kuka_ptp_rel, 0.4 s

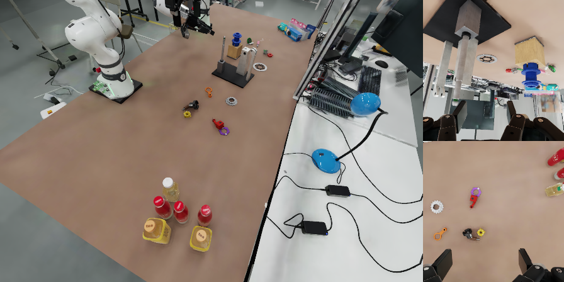R joints -2 -9 -3 -93 0 90 2, 517 -570 532, 7 -2 -100, -11 -99 1, 90. L joints -92 41 18 -81 43 89 51, 342 -15 257, 68 55 -47, -65 76 -6, 58. Camera 834 -1081 767, -20 53 -83, 89 44 6

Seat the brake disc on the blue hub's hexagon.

R: GRIP(90.1)
L: PTP_REL {A1 2.37, A2 -12.90, A3 0.58, A4 -10.97, A5 -0.82, A6 4.68, A7 0.99}
L: GRIP(57.3)
